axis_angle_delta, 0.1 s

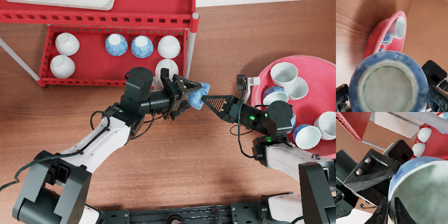R 302 -85 206, 47 88 -1, 33 -18 -93, 5. L 326 -52 180, 26 -90 -35, 32 -27 91, 72. Camera 33 38 899, 33 -2 -95, -6 -100 0

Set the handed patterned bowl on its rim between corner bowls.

right position: -0.2 0.1 -0.1; rotation: 0.10 0.34 0.94 0.6; gripper: 0.0
left position: 0.2 -0.1 0.2; rotation: 0.04 -0.94 -0.35 0.8; gripper: 3.1
